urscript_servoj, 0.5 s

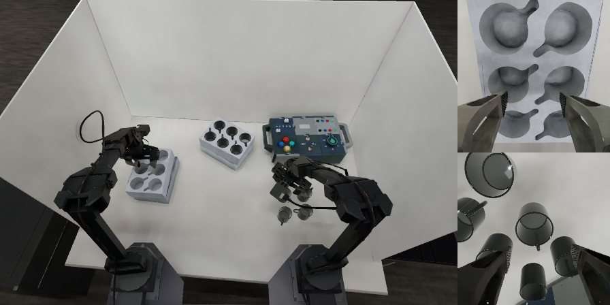R joints 9 8 39 -2 40 -129, 312 -239 98, 5 1 -100, 64 77 4, 67. L joints 6 13 17 -1 59 10, 386 325 150, 0 0 -100, -9 -100 1, 60. Camera -104 -24 1030, 53 2 -85, 0 -100 -2
servoj([0.1528, 0.1408, 0.6853, -0.0399, 0.6910, -2.2437]) # right
rq_move(3) # right
servoj([0.1006, 0.2247, 0.2985, -0.0150, 1.0332, 0.1731]) # left
rq_move(28) # left

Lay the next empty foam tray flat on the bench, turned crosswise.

servoj([0.1501, 0.1549, 0.7006, -0.0443, 0.6899, -2.2433]) # right
rq_move(1) # right
servoj([0.0960, 0.2212, 0.2984, -0.0173, 1.0302, 0.1758]) # left
rq_move(27) # left
